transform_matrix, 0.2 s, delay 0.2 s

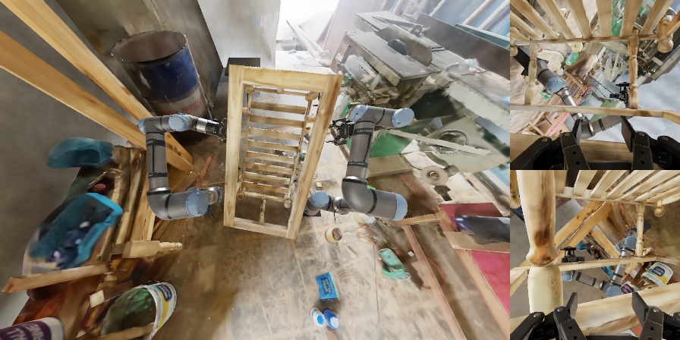R 243 -396 782, -11 96 -25, -64 -26 -72, 74. L 251 110 767, -7 -96 -26, 62 -24 74, 57. Camera -329 -19 1390, 49 2 -87, 3 -100 -1
right matrix: 0.757 -0.644 -0.107 0.243 -0.087 -0.261 0.961 -0.396 -0.647 -0.719 -0.254 0.782; gripper: 0.074
left matrix: 0.781 0.621 -0.070 0.251 0.107 -0.244 -0.964 0.110 -0.616 0.745 -0.257 0.767; gripper: 0.057

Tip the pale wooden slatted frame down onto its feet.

right matrix: 0.753 -0.655 -0.063 0.221 -0.140 -0.253 0.957 -0.381 -0.643 -0.712 -0.282 0.761; gripper: 0.067
left matrix: 0.781 0.620 -0.071 0.251 0.106 -0.244 -0.964 0.110 -0.615 0.745 -0.256 0.767
